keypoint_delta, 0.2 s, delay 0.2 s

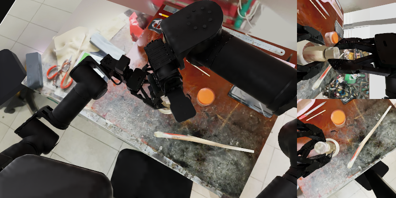R -26 615 192, 0 100 -1, -92 -1 -39, 40. L -17 658 192, 84 22 -49, -50 1 -86, 49. Camera 704, -14 95 29, 99 14 0

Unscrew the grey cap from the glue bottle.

R501494500465499485539500516 L500502501522501539477502463
